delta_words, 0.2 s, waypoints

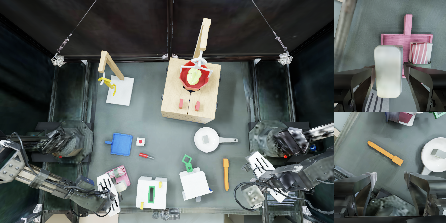R 282 669 -113, -22 97 -14, -53 1 85, 42. L -233 812 -197, -7 100 -6, -41 3 91, 38. Camera 881, -2 98 17, 100 2 0

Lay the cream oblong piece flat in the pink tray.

R right 0 tipright 1 close 1 L left 12 down 19 away 2 tipaway 1 tipleft 2 close 3
